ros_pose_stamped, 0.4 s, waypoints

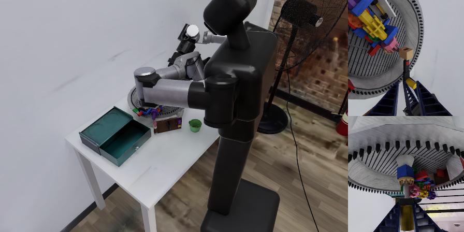R 401 -209 167, 18 67 -72, -96 26 1, 19. L 357 -108 233, 66 -26 -70, 69 -16 71, 31. Camera -151 858 1044, 31 -65 -70, -90 -44 1
right_pose: {position: {x: 0.4009, y: -0.2087, z: 0.1675}, orientation: {x: -0.562, y: 0.737, z: 0.230, w: 0.297}}
right_gripper: {position: 0.0195}
left_pose: {position: {x: 0.3567, y: -0.1076, z: 0.2334}, orientation: {x: 0.736, y: 0.556, z: 0.200, w: 0.330}}
left_gripper: {position: 0.0306}

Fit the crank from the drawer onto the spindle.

right_pose: {position: {x: 0.3992, y: -0.2043, z: 0.1678}, orientation: {x: -0.558, y: 0.746, z: 0.221, w: 0.289}}
right_gripper: {position: 0.0000}
left_pose: {position: {x: 0.3566, y: -0.1076, z: 0.2330}, orientation: {x: 0.736, y: 0.556, z: 0.200, w: 0.330}}
left_gripper: {position: 0.0305}
